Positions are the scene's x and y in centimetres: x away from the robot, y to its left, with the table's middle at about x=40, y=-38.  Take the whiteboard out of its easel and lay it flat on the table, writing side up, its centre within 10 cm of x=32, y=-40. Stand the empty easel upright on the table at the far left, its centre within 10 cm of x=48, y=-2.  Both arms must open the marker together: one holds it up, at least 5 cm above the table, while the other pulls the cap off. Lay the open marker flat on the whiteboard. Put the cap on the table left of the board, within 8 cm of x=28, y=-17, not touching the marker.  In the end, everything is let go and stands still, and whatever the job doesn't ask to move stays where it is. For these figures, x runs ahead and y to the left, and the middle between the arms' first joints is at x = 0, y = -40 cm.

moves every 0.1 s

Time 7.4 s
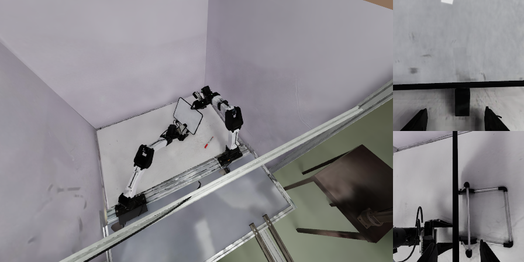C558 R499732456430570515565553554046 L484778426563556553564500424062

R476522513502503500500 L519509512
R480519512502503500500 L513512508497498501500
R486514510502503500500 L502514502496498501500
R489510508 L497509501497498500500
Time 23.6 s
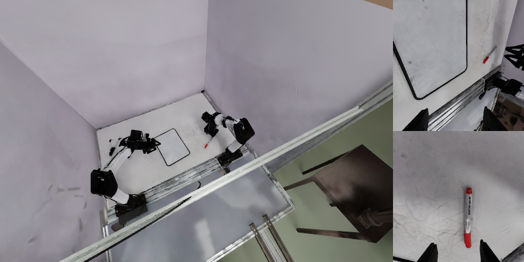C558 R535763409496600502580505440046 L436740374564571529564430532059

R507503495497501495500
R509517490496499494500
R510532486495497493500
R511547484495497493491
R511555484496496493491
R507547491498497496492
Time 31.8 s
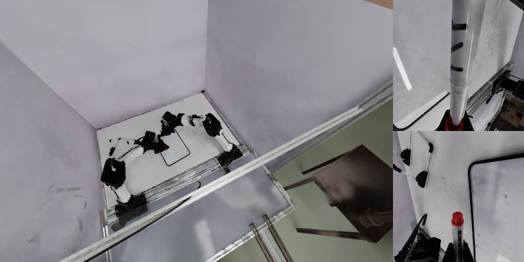C558 R437749404433572482566569530008 L453756377566572521567431527010

R487487546511510508493 L513524458483508497491
R487492532509507506493 L507518468486506498491
R491495515505504503493 L502508481492503498491
R494496505503501502493 L499499492497501498491
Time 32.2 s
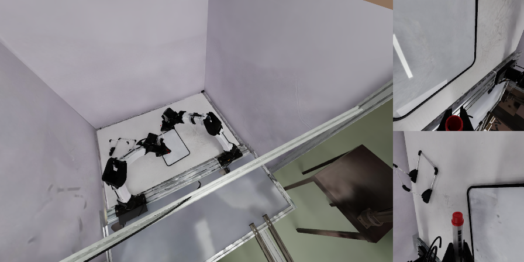C558 R436747412429570490565570530008 L455758371568572512567432529010

R495497503 L499499494
R495498504 L499499494
R495498504 L500499493
R495497504 L500499493
R495498504 L500499493
R495497504 L500499493
R495498504 L500499493
R495498504 L500499493
R495498503 L500499493
R495497504 L500499493
R495497504 L500499494
R495497503 L500499496
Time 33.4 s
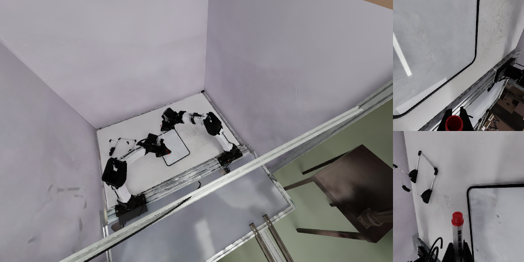C558 R436747412429570490565570530008 L456758370569571511566431530010

R495498503 L499498498
R495498503 L499498499
R495498503 L499499499
R495498503
R495497504
R495497503
R496498503
R495497503
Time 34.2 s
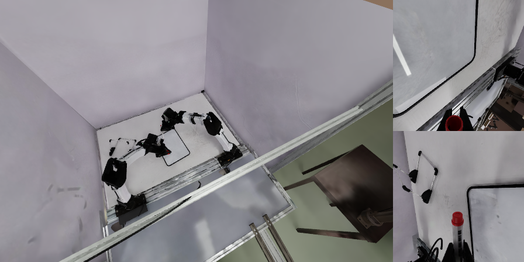C558 R436747412429570490565570530008 L456758370570571510566431530010

R495498503
R496498503
R496498503
R496498503
R498502500503499498493 L489500502501500505491
R500506497504498494493 L479500505502500509491
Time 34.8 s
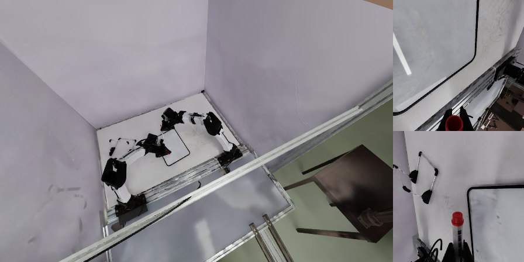C558 R436746412429570491565570531008 L455758369569572509567432530010

R511519491505495486493 L458506502501503519491
R523535485505492477493 L439511501501504527491
R537551480505490467493 L423516499500506534491
R546559477505489462493 L415523493497508538491
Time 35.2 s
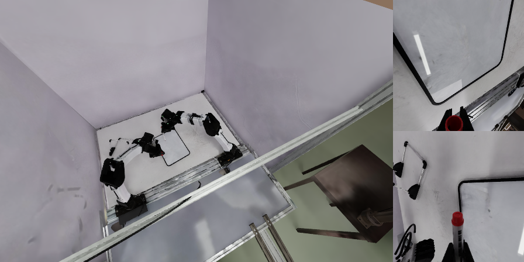C558 R439751408441580491572558538008 L440762368552585507580448529010

R551559476505489459493 L410527486494510541491
R555556476505488459493 L407529482493512543491
R551553480505490463493 L414534482493511540491
R548551483504491467493 L420538483493511537491
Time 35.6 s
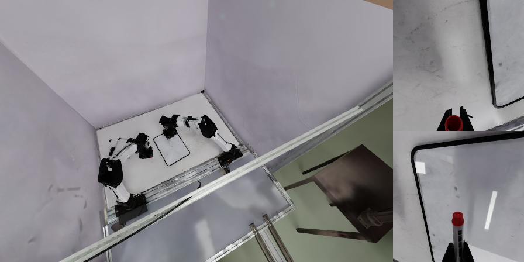C558 R449764401469595490582532548008 L417768364520598502595480524010

R541551489503494474493 L440541486493508528491
R533550494502496481493 L457543488494506521491
R525542497501497487493 L474537495496504514491
R521536498500498490493 L483531500498503509491
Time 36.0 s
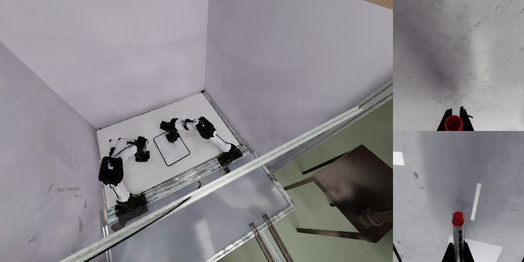C558 R456775399483598491584519551008 L406777360503600497598497519010

R514527499500498493493 L488523503499502506491
R511521499500499494493 L490518503499501505491
R509511501499500496493 L494509504500501503491
R507502502499500497493 L497502506501500502491
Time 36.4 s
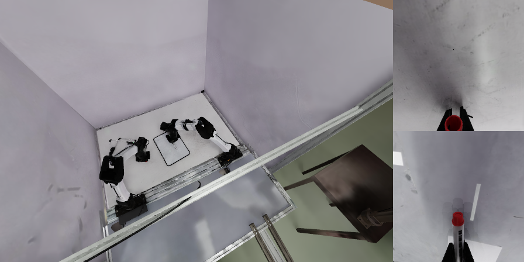C558 R455777399483598492584519551008 L406780361502600498598498518010

R508503501499500497523 L497502505500500502521
R509503501499500496523 L496502504500500502521
R509503500499500496520 L496503504500500502519
R509504500499500496500 L496503504
